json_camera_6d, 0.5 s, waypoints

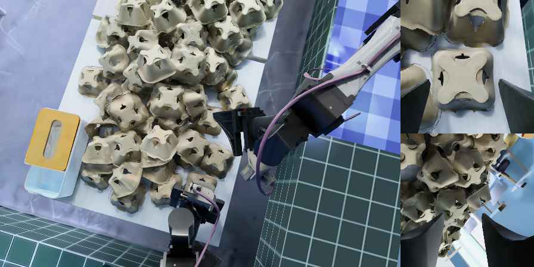R 59 -38 705, -69 5 72, -72 9 -69, 48. L -3 170 861, 27 -66 70, 94 33 -5, 87. Camera 919, 0 -17 -99
{"right": {"position": [0.059, -0.038, 0.705], "rotation": [0.101, 0.995, 0.028, -0.715, 0.092, -0.693], "gripper": 0.048}, "left": {"position": [-0.003, 0.170, 0.861], "rotation": [0.199, -0.674, -0.712, 0.941, 0.334, -0.054], "gripper": 0.087}}

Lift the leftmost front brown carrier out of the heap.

{"right": {"position": [0.059, -0.038, 0.705], "rotation": [0.099, 0.995, 0.027, -0.716, 0.091, -0.692], "gripper": 0.048}, "left": {"position": [-0.003, 0.166, 0.877], "rotation": [0.181, -0.689, -0.702, 0.948, 0.312, -0.061], "gripper": 0.087}}
